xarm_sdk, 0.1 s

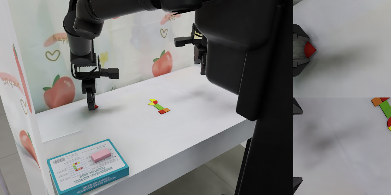R 334 -233 112, 0 1 -100, 86 -51 0, 106. L 504 239 19, -1 0 -100, -87 49 0, 33. Camera -466 644 674, 69 -50 -52, -59 -81 0
right.set_servo_cartesian([333.5, -233.5, 111.7, -179.9, -0.3, 59.5])
right.set_gripper_position(844)
left.set_servo_cartesian([504.0, 239.4, 19.4, 179.8, -0.3, -119.5])
left.set_gripper_position(267)

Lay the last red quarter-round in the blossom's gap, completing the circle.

right.set_servo_cartesian([333.6, -233.6, 111.8, -179.8, -0.3, 59.6])
right.set_gripper_position(842)
left.set_servo_cartesian([507.5, 241.8, 28.0, 180.0, 0.0, -119.3])
left.set_gripper_position(233)
